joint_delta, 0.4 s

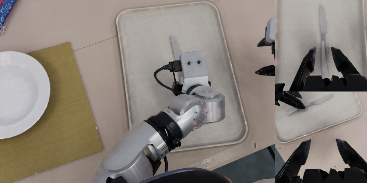R joints -45 -70 17 57 11 -6 89, 281 -332 74, 27 49 -83, 88 -48 0, 66. L joints -77 -26 -53 56 -93 25 70, 285 -160 29, 55 -8 -83, -17 -98 -1, 40. Camera 89 19 689, 31 -10 -95, -30 -95 0

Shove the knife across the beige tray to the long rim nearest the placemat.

R524458609318546576438499 L652728486062488595629501
